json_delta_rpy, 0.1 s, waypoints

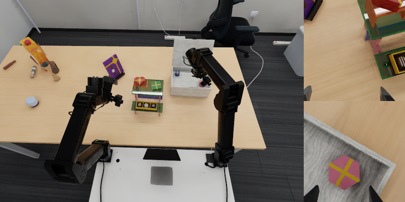R 430 -233 130, 19 -39 -90, -89 -46 1, 51. L 263 259 192, 61 -20 -76, -32 -95 -1, 70. Camera -189 31 905, 51 3 -86, 4 -100 -2

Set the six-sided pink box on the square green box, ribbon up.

{"right": {"position": {"x": 3.7, "y": -2.9, "z": -8.3}, "rotation": {"roll": 0.1, "pitch": -0.2, "yaw": 0.4}, "grip": 0.57}, "left": {"position": {"x": 0.2, "y": -0.7, "z": 0.1}, "rotation": {"roll": 0.1, "pitch": -0.1, "yaw": 0.0}, "grip": 0.81}}
